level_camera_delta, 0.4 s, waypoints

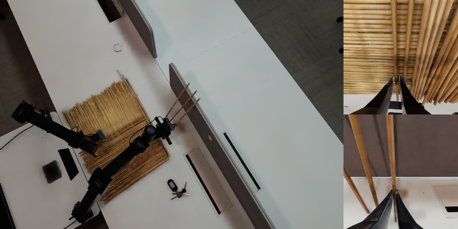R 0 1199 233, 81 38 45, 49 -1 -87, 6. L -483 1283 133, -2 100 1, 53 2 -85, 13. Camera 1303, -1 97 24, 100 1 0

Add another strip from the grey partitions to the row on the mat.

R479481489499500501494 L500476506500500500501
